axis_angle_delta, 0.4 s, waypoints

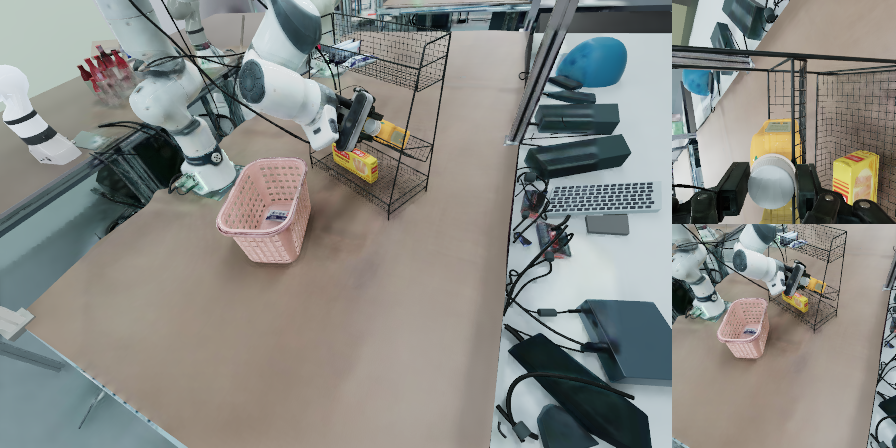R 601 100 250, 34 71 -61, -26 -55 -79, 38. Camera 845 -544 655, -36 56 -75, 90 42 -12

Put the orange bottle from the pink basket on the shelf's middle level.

position: -0.2 0.2 0.2; rotation: 0.02 0.32 0.95 0.5; gripper: 5.2
